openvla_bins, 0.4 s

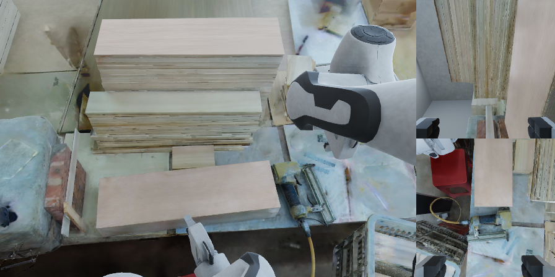R 271 -16 776, 0 56 83, -13 -82 55, 67. L -52 237 893, -49 -72 50, 1 57 82, 78. Camera 1059, 0 -55 -84

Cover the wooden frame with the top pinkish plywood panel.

done
